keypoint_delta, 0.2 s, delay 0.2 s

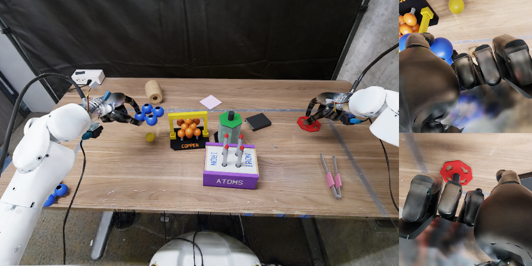R 393 531 564, -26 96 12, -51 -3 -86, 37, tips -24 -137 242, -22 -186 242, -3 -138 146, 20 -138 142, 36 -148 131. L -206 473 511, 48 86 20, -38 0 92, 35, tips -31 145 230, -32 190 231, -6 148 137, 11 154 131, 27 162 117. Camera 631, -1 73 68, 100 1 0

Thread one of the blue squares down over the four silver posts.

R520506546537507490529509484t500500500i500501500m500500500 L529491500515500470493500490t500499500i500500500m500500500r500500500
